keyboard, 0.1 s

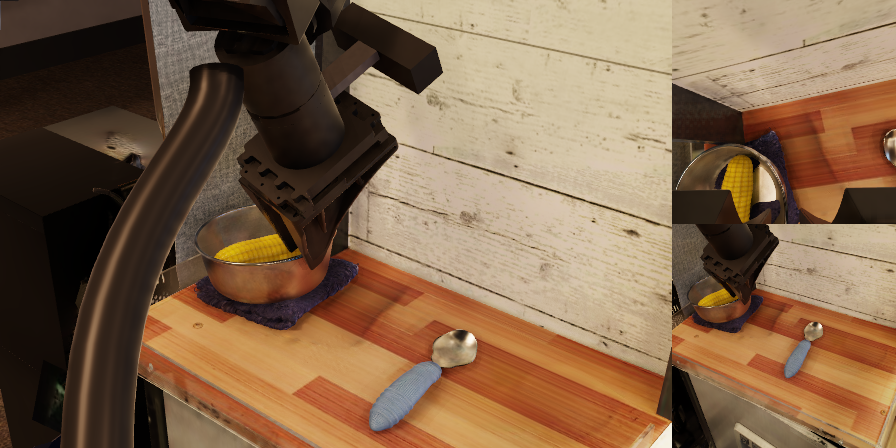R -27 343 632, 29 86 42, 63 16 -76, 24. Camera 408, 0 45 89, 100 0 0

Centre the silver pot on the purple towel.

> f1
